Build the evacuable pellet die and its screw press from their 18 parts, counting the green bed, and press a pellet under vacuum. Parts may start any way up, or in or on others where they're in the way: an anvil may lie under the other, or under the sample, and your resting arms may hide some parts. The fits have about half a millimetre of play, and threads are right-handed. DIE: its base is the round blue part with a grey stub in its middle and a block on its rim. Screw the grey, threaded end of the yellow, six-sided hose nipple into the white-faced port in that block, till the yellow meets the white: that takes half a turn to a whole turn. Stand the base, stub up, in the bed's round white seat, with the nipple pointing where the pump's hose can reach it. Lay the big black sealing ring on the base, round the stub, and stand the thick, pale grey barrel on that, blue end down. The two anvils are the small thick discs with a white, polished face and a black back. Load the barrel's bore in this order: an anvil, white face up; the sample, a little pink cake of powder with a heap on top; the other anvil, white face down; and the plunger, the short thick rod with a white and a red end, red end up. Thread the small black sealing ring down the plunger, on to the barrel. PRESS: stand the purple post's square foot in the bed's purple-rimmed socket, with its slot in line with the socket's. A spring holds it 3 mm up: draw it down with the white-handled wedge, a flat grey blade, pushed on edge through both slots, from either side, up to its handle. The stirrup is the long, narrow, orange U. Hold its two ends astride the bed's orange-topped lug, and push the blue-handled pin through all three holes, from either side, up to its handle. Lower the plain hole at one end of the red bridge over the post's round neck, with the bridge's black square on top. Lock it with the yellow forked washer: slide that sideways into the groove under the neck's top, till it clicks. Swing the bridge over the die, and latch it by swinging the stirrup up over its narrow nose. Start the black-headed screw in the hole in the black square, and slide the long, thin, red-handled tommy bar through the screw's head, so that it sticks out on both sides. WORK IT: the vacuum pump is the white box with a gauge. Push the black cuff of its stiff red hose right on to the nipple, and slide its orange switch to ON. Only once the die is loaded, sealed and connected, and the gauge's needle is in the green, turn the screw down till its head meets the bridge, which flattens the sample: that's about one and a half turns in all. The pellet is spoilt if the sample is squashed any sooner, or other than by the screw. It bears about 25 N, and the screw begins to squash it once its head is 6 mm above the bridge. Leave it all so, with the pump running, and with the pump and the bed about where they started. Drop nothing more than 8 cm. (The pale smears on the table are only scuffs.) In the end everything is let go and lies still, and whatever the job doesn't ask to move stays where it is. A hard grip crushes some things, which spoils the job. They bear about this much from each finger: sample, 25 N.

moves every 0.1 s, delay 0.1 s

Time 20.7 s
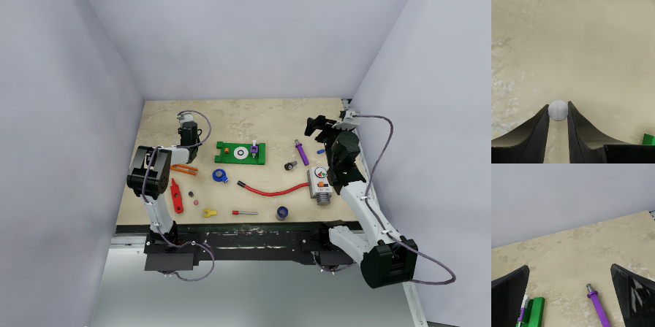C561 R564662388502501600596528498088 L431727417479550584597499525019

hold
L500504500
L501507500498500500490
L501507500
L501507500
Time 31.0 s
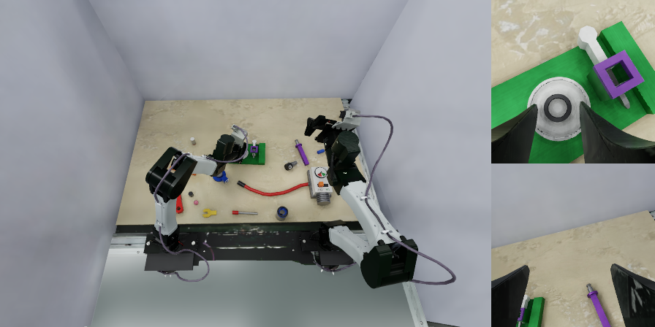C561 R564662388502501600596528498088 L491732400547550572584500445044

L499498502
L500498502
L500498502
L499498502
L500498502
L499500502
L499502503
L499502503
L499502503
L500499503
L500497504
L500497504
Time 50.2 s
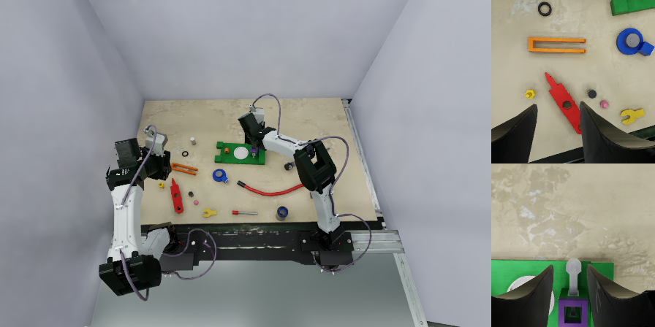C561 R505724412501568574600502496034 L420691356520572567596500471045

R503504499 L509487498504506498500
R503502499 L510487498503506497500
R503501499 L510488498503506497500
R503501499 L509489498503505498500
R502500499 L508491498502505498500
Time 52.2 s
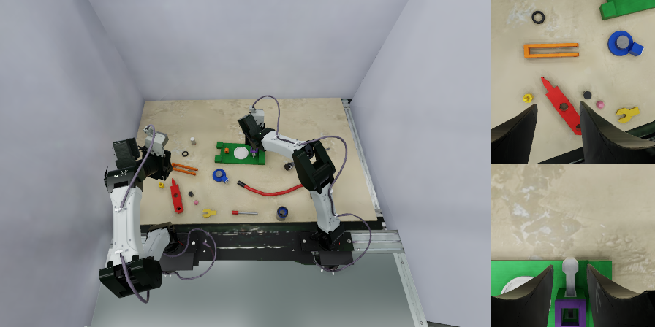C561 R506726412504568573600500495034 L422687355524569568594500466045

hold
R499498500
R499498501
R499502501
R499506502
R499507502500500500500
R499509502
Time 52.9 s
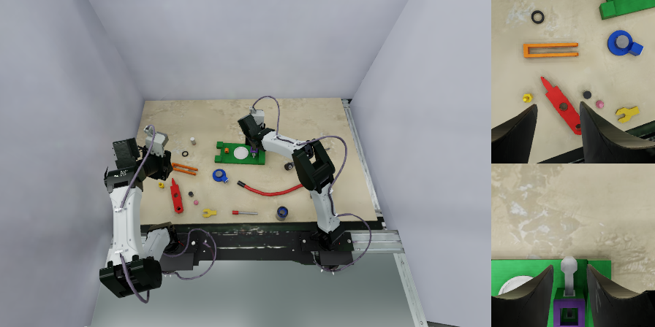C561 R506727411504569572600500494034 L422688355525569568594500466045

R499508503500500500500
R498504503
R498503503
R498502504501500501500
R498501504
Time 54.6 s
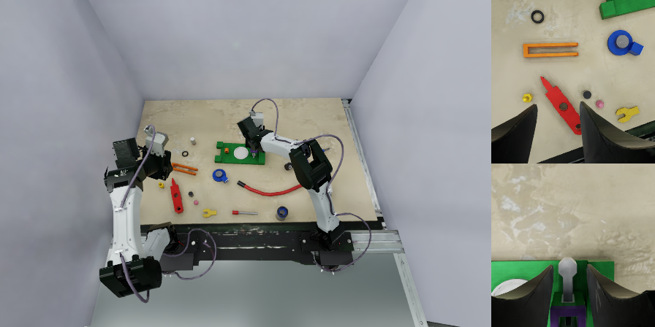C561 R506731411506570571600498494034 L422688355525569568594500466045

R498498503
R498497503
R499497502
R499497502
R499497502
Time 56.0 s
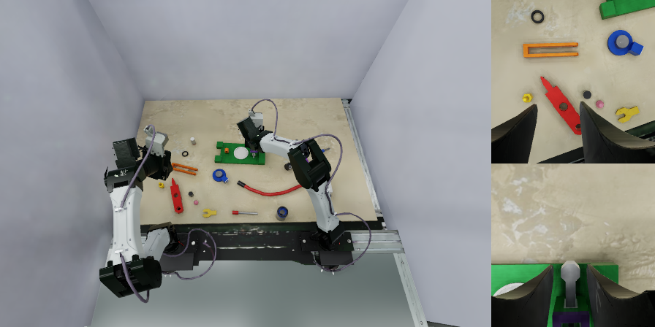C561 R505732412505569572600499494034 L422688355525569568594500466045

hold
R501501500499500500474
R501501500499500500474
R499501500499500501478
R499501500499500501478
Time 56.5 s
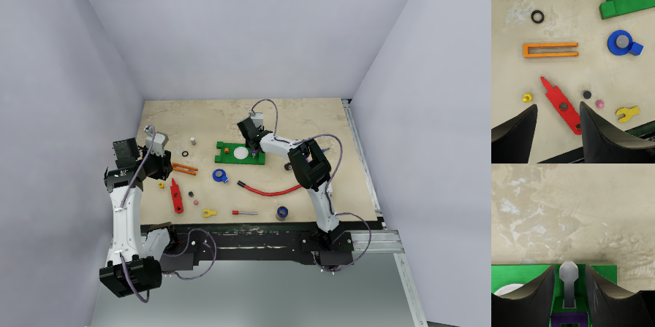C561 R506732412506569572600498494030 L422688355525569568594500466045

R499500500500500501478
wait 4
R499501500499500501514
R499501500499500501508
R499501500499500501507
hold
hold
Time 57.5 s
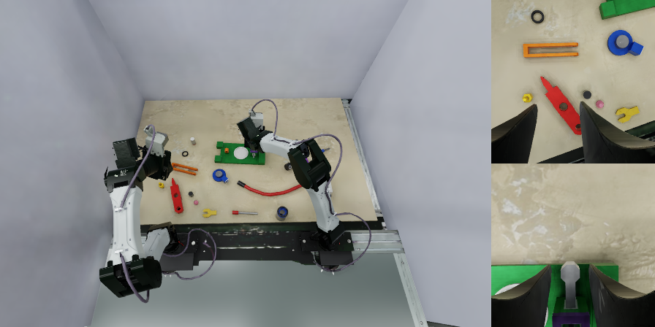C561 R506732412505569572600499494038 L422688355525569568594500466045

hold
hold
hold
hold
hold
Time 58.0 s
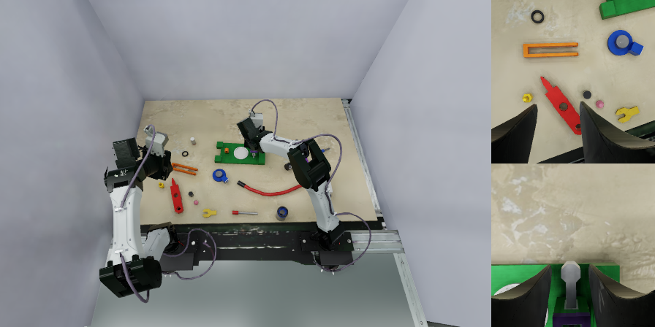C561 R505733412505570571600499494038 L422688355525569568594500466045

R500498500
R499498500
R499498500
hold
hold
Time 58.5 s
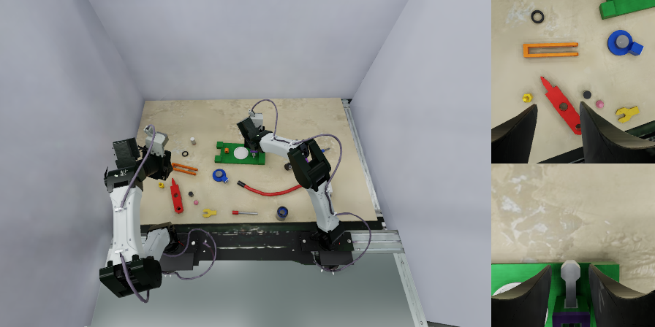C561 R505732412505570571600499494038 L422688355525569568594500466045

hold
R500498501
R500498501
hold
R500500501498500500500
R500500501495500501500
R499501501493500501500
R500503499492499501500
R503506496491500500500
R504508495492500500500
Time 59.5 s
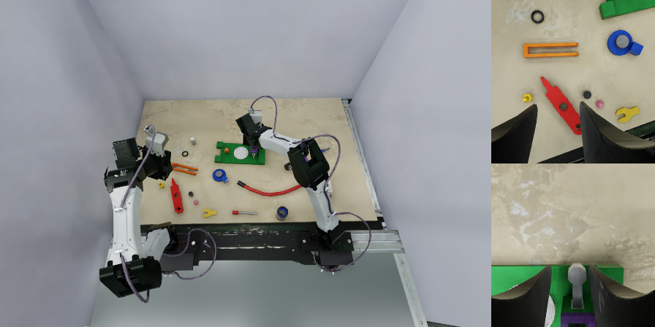C561 R504731413503574568600501494038 L422688355525569568594500466045

R504507495493500499500
R503506495494500500500
R502504496495500500500
R502503497496500500500
R502503498
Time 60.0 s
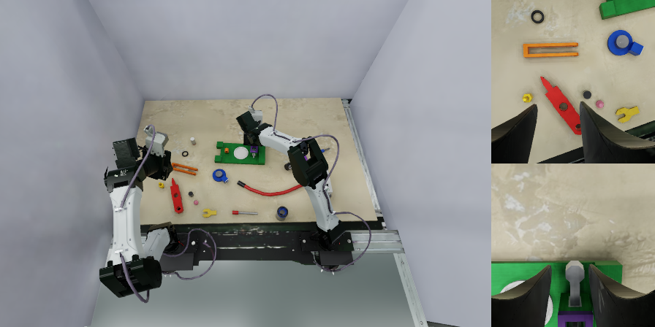C561 R504732412503578563600501494038 L422688355525569568594500466045

R502504498
R502504498
R502504499
R502503499
R502503499
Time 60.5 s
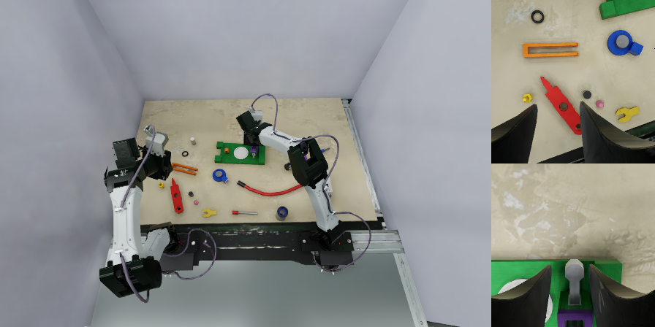C561 R505732412503579562600500494038 L422688355525569568594500466045

R502503499
R502502500
R502502500
R502502500
R502502500
R502502500
R501502500
R501502500
R501502499
R501502499
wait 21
R500500501500500500470
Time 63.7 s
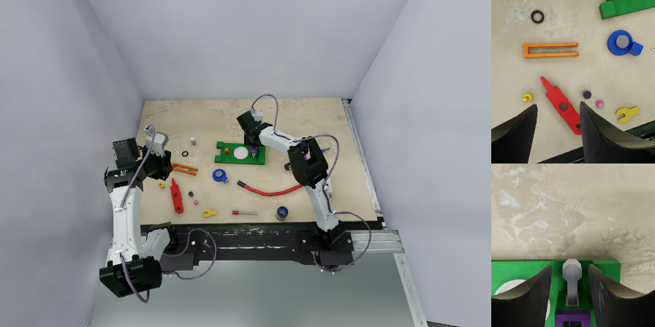C561 R505733412504579561600500494038 L422688355525569568594500466045

R499500501500500500470
R499499501500500500479
R497499501500499501490
R498499501500499501490
R497499501500499501490
R497499501
R497499501
R497499501
R497499501
R497499501
R497499501
R497499501
R497499501
R497499501
R498499501
R498499501
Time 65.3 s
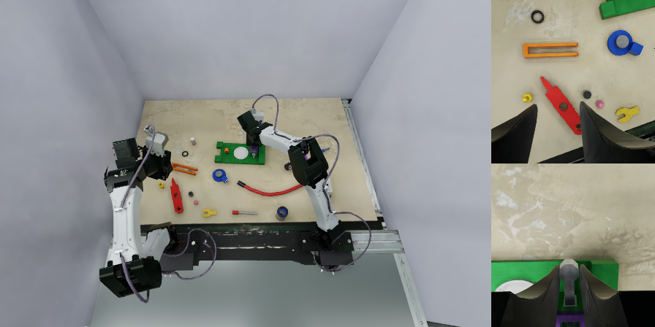C561 R506733412504579561600500494019 L422688355525569568594500466045

R498499501
R498499501
R498498508
R499498514
R498498520
R498497526
R499496531504500501490
R499496537507500502490
R499496536509501502490
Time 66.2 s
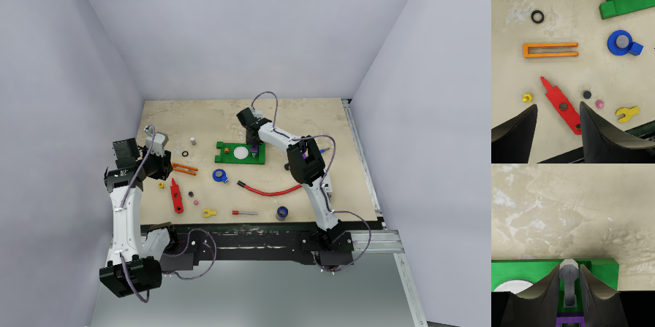C561 R505734413504584554600498496019 L422688355525569568594500466045

R500495538510502502490
R502495540511503502490
R502495540512503503490
R503495542512504503490
R504496543513504503490
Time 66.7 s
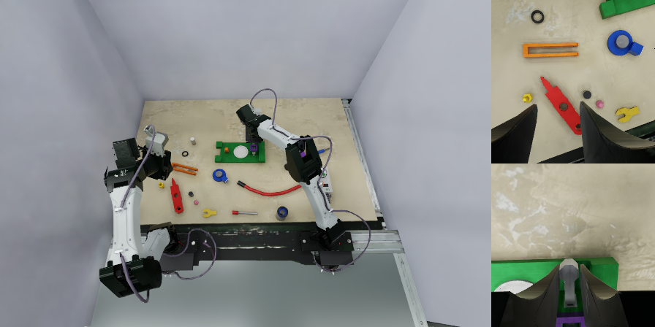C561 R505734414504585552600497498019 L422688355525569568594500466045

R504496544513504503490
R505496544514505503490
R505496544514505503490
R506496545515506503490
R506496544515506503490
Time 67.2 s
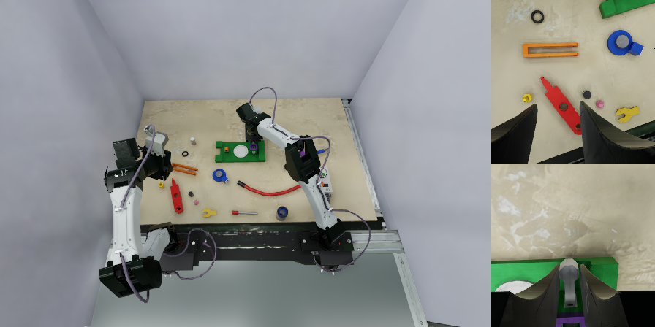C561 R505734415503586550600497499019 L422688355525569568594500466045

R506496543515506503490
R506496543515506503490
R506496542515506503490
R506496542516506503490
R506496542516506503490
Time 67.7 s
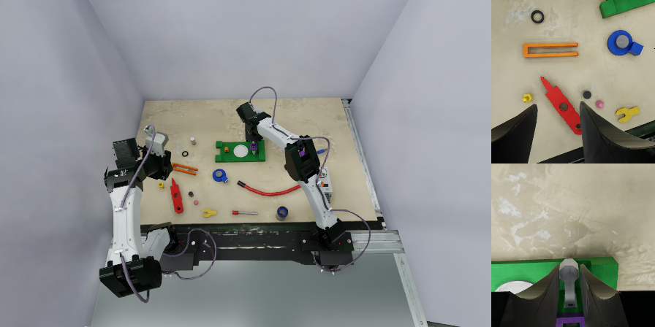C561 R505734416502587550600497499019 L422688355525569568594500466045

R506496542516506503490
R506496542516506503490
R506496542516506503490
R506496542516506503490
R506496542516506503490
R506496542516506503490
R506496542516506503490
R500500500500500500490
hold
hold
R501500502
hold
R500500500
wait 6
R500500505
R500500510
R499499514
R499499519
R499499523
R499498526504500501490
R500498527506501501490
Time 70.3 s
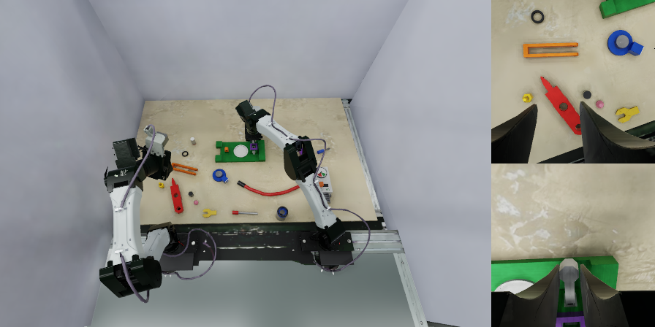C561 R504734416504590544600496500019 L422688355525569568594500466045

R500498530508501502490
R500498533509501502490
R500498534510501502490
R500498535511501502490
R501498537512501502490
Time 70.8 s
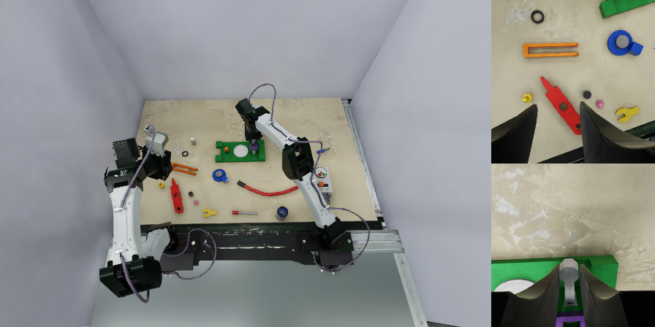C561 R504734416504591541600496501019 L422688355525569568594500466045

R501498538512501502490
R502498539512501502490
R502498538512502502490
R502498537513502502490
R502498536513502502490
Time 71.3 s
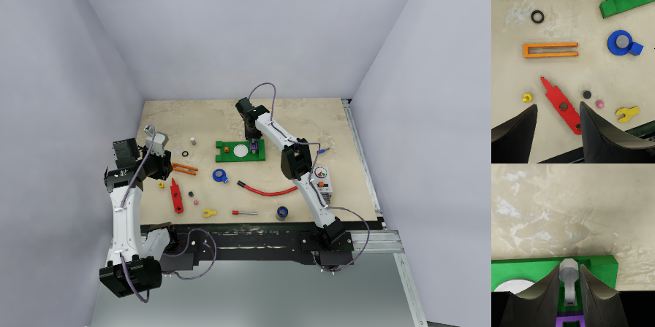C561 R504734416503592540600496502019 L422688355525569568594500466045

R502498536514503502490
R502498536514502502490
R502498536514502502490
R502498536513503502490
R502498536513503502490
R502498536514503502490
R502498536514503502490
R502498536514502502490
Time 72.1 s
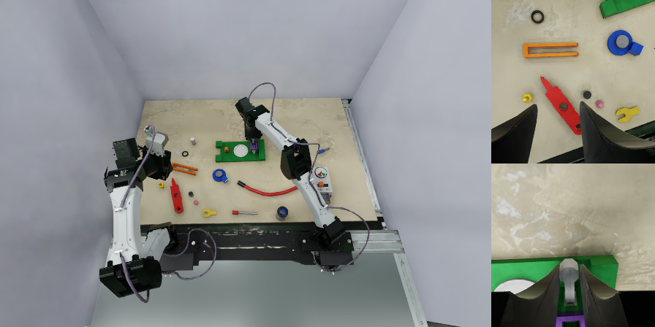C561 R504734416503592540600496502019 L422688355525569568594500466045

R502498536514502502490
R502498536514503502490
R500500500500500500490
hold
hold
hold
hold
R500500501
R500500500
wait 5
R501500498
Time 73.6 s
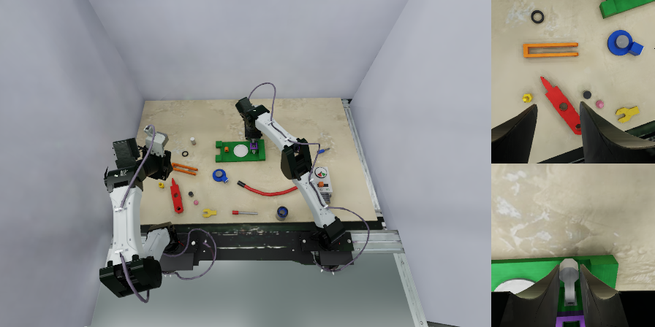C561 R504734416503592540600496502019 L422688355525569568594500466045

R502500497502501500490
R503500495503502500490
R505500493504503499490
R506500492503503498490
R507500490503504497490
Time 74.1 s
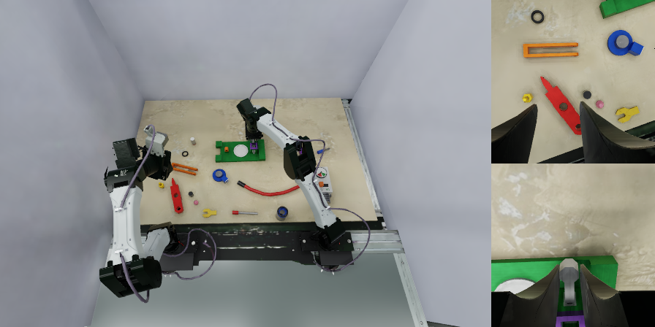C561 R504734416501589545600499501019 L422688355525569568594500466045

R508500488502504496490
R509500486502504496490
R510500484501505495490
R511500482500505495490
R512499481500506495490
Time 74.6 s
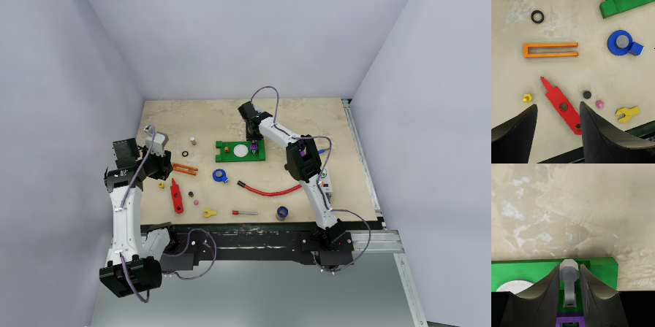C561 R504733417499586552600501500019 L422688355525569568594500466045

R512500479499506494490
R513500478498506494490
R514500477497506493490
R514500476496506493490
R515500475495506493490
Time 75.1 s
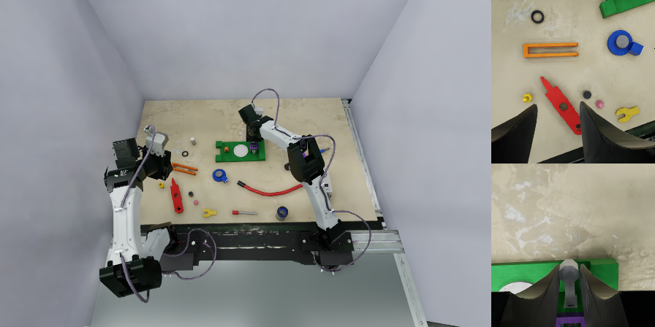C561 R504733417499582557600503498019 L422688355525569568594500466045

R515500475494505493490
R515501475493505493490
R515501475492504492490
R515501475491504492490
R515501475491504492490
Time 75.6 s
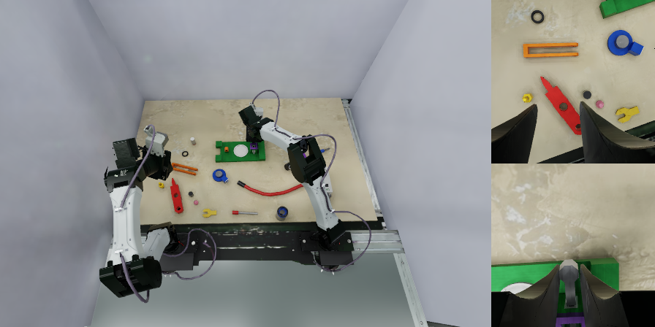C561 R504733417499581559600503497019 L422688355525569568594500466045

R515501475491504492490
R515501475491504492490
R515501475491504492490
R515501475491504492490
R515501475491503492490
R514501476491503493490
R513501477491501494490
R512501478491500494490
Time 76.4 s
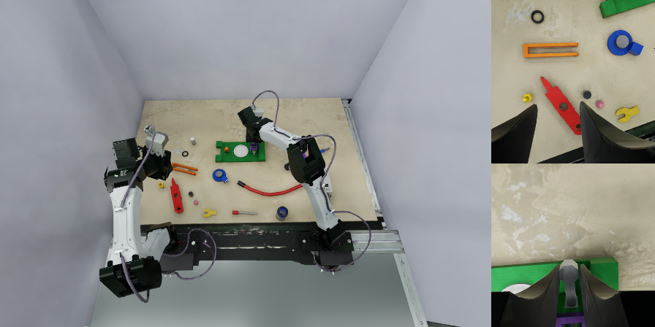C561 R505733416503581559600502493019 L422688355525569568594500466045

R512501479491500494490
R512501479491500494490
R512501480491500494490
R512501480491499494490
R512501480491499494490
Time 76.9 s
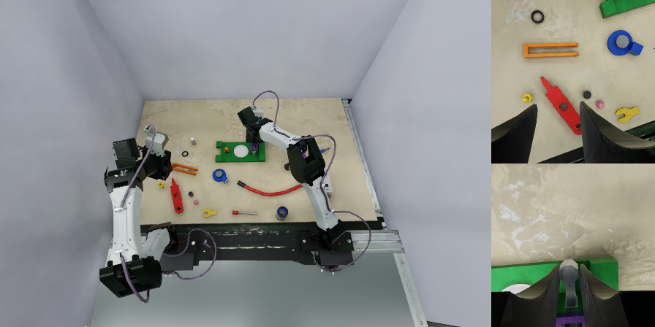C561 R505733415503581559600501492019 L422688355525569568594500466045

R512501480491499494490
R512501480491499494490
R512501480491499494490
R511501481492499494490
R511501481492499494490
R511501483492498495490
R510501484493498495490
R510501484493498495490
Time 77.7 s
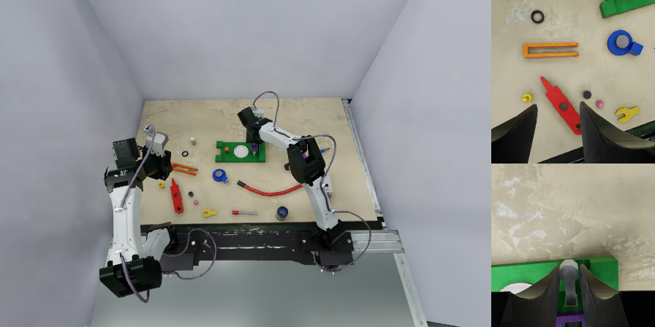C561 R506733414504582558600501491019 L422688355525569568594500466045

R510501484493497495490
R510501484493497495490
R510501484493497495490
R510501484493497495490
R510501484493497495490
R509501485493498495490
R508501487494497495490
R507501490495497496490
R505501493496497496490
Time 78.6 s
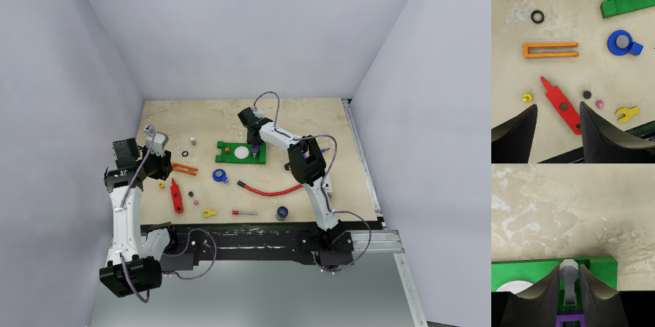C561 R507733412506583555600499491019 L422688355525569568594500466045

R505501494497497497490
R505501494497497497490
R505501494497497497490
R505501494497497497490
R504501494497497497490
R504501494497497497490
R504501495497497497490
R504501495497497497490
R504501495497497497490
R504501495497497497490
R504501495497497497490
R504501495497497497490
R504501495497497497490
R504501495497497497490
R504501495497497497490
R503500497499497498490
R502499500501497499490
R501499502503497499490
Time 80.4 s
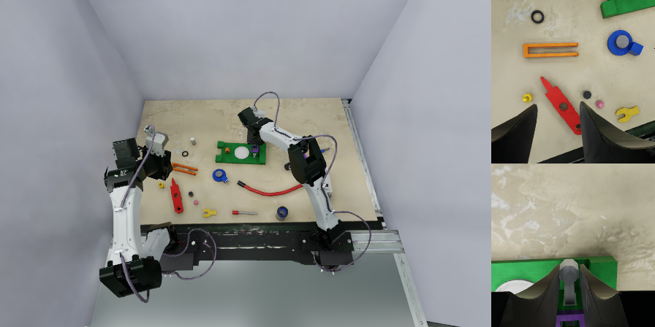C561 R507733412505583555600500491019 L422688355525569568594500466045

R500498504504497499490
R500498507504497499490
R500498508504497499490
R501498510504497498490
R501498511504497498490
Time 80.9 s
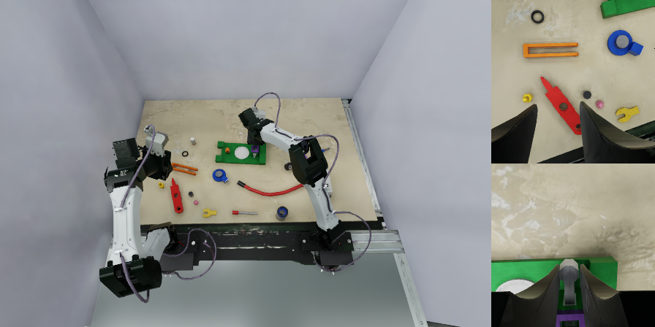C561 R507733412505582556600501491019 L422688355525569568594500466045

R500498513505497498490
R501497514505497498490
R501497516505497498490
R501497517506497498490
R501497518506497498490
R501497519506497498490
R501497519506497498490
R501497519506497499490
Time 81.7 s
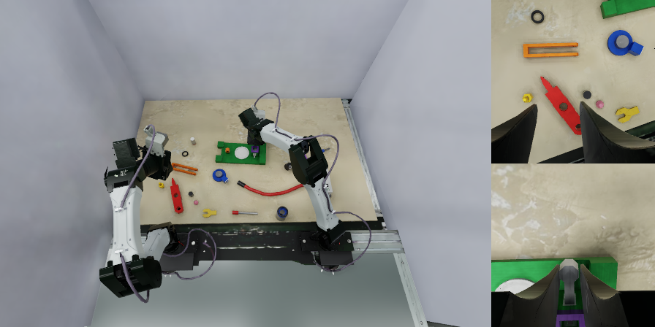C561 R507733412504582556600500492019 L422688355525569568594500466045

R501497519506498499490
R501497519506498499490
R500497519506498499490
R501497519506498499490
R500497519506498499490
R501497519506498499490
R500497519506498499490
R501497519506498499490
R501497519506498499490
R501497519506498499490
R500497519506498499490
R500497519506498499490
R499497518506498499490
R499497517506498499490
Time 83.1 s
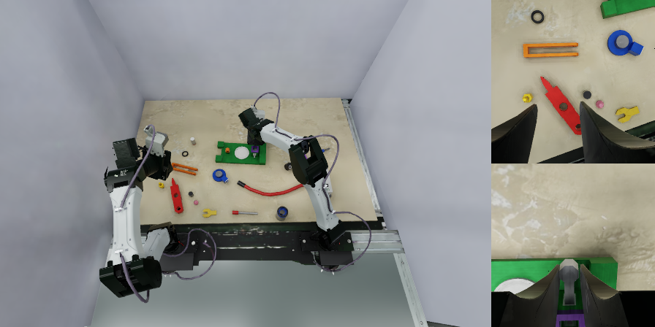C561 R507733412504582556600500493019 L422688355525569568594500466045

R499497517506498499490
R500497517506498499490
R500497517506498499490
R500497517506499499490
R500498517506499499490
R500497517506498499490
R500497517506498499490
R500497517506499499490
R500497517506499499490
R500497517506499499490
R500497517506499499490
R500497517506499499490
R500497516506499499490
R500497516505499499490
R500497516505499499490
R500497516505500500490
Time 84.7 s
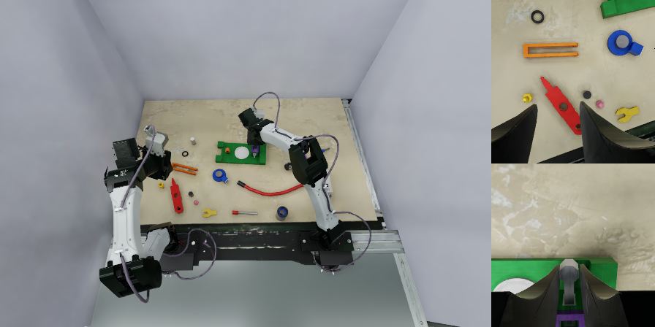C561 R507733412504582557600499494019 L422688355525569568594500466045

R500497516505500500490
R500497516506500500490
R500497516506501500490
R500497516506501501490
R500497516506501501490
R500497516506501501490
R500497516506501501490
R500497516505501501490
R500497515505501501490
R500497515505501501490
R500497515505501501490
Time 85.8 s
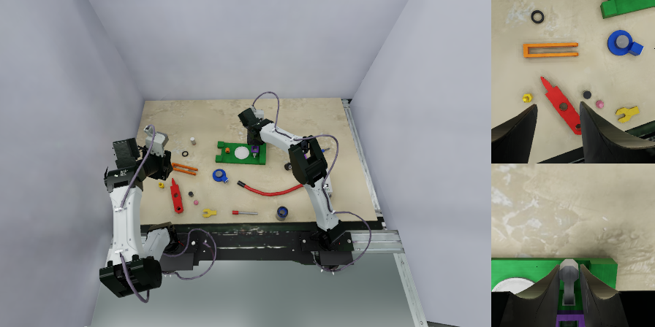C561 R507733412504582556600498496019 L422688355525569568594500466045

R500497515506501501490
R500499515506502501505
R500500516506502501500
R501502516506503501500
R501503516506503502500
R501504516507504502500
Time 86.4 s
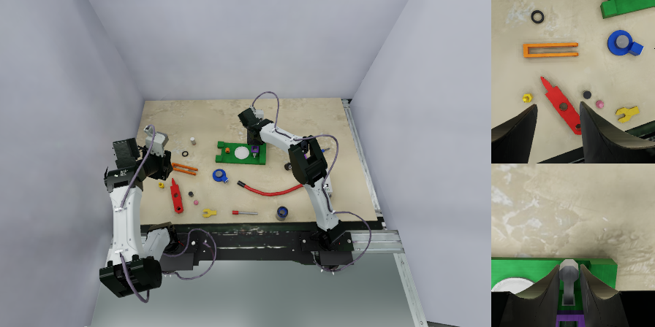C561 R507733412504582556600498497019 L422688355525569568594500466045

R502505516507504502500
R502502516507504502500
R502500516507505502500
R502498516507505502500
R502496516507505502500
R502495516506505502500
R502494516507505502500
R502496516507505502500
R502498516507505502500
R502500516507505502500
R502503516507505502500
R502504516507505502500
R502505516507505502500
R502502516507505502500
R502501516507505502500
R502499516507505502500
R502497516507505502500
R502496516507505502500
R502495516507505502500
R502496516507505502500
R502497516507505502500
R502497516506505502500
R502498516507505502500
R502498516507505502500
R502499516507505502500
R502499516506505502500
R502499516507505502500
R502499516507505502500
R502499516507505502500
R502499516506505502500
R502499516506505502500
R502499516506505502500
R502499516506505502500
R502499516506505502500
R501499515506505503500
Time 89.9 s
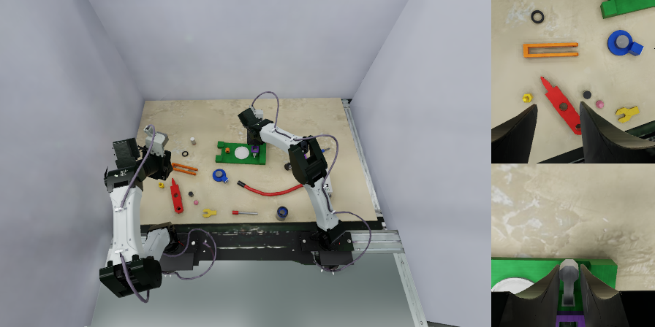C561 R507733412504582557600497497019 L422688355525569568594500466045

R501498514506504503500
R500499508503503503500
R498501495
R497504488495499500500
R495507483493497500500
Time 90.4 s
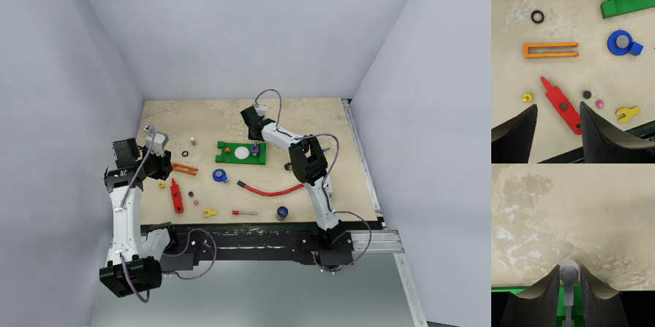C561 R509731421506575566600500491019 L422688355525569568594500466045

R494508482492497500500
R494508481492497500500
R500500500500500500500
hold
hold
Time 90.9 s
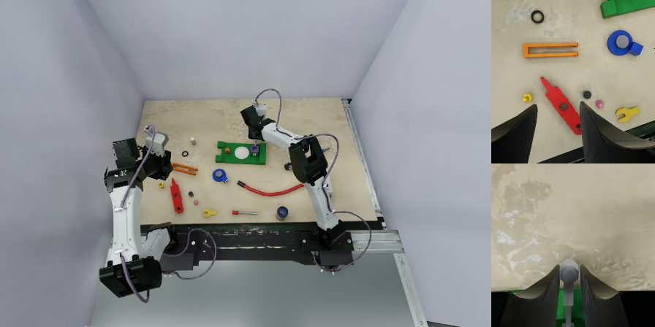C561 R509730422507573568599500490019 L422688355525569568594500466045

R498502496
R495505489495498500500
R490507485494496501500
R486508483493495502500
R485508482493495503500
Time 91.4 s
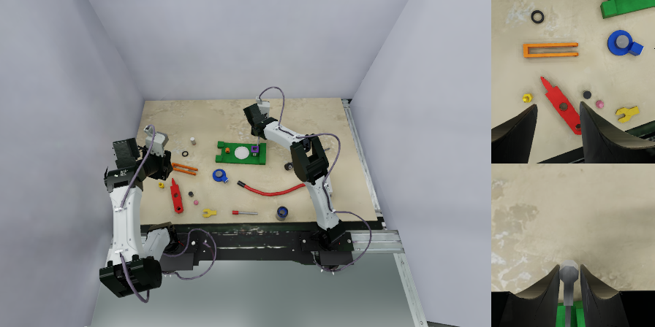C561 R513728426512569571599498485019 L422688355525569568594500466045

R484508482493495503500
R483508482493494503500
R488506487495496502500
R496502495498499501500
R499500499500500500500
R496501498
R492503495498498502500
R486505490496496503500
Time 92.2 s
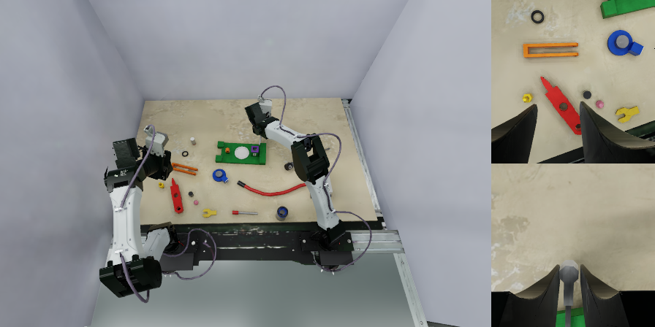C561 R518727429517566573598496481019 L422688355525569568594500466045

R482506488495495504500
R481506487495494504500
R481506487495494504500
R481507487495494504500
R481507487495494504500
R481507486494494504500
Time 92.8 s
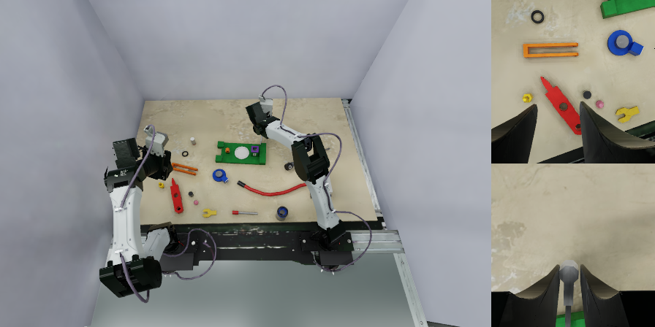C561 R518727429518565574598496480019 L422688355525569568594500466045

R481507486494494504500
R481507486494494504500
R481507486494494504500
R481508485494494504500
R481507485494494504500
R483507487494495504500
R483507487494495504500
R483507487494495504500
R484508486494495504500
R484508486494495504500
R484508487494495503500
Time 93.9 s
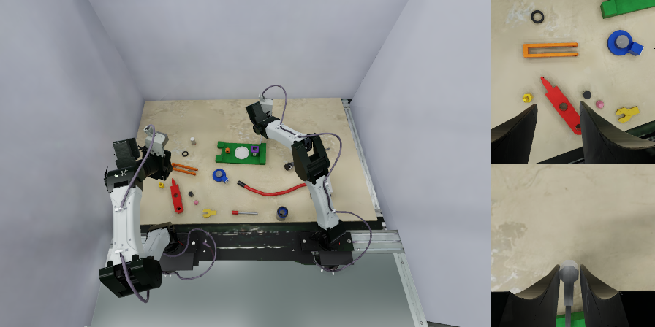C561 R518727429518566573598495481019 L422688355525569568594500466045

R484507487495495503500
R484507488495495504500
R484507488495495504500
R484507488495495504500
R484507488495495504500
R484506488495496504500
R484506488495496504500
R485506488495495503500
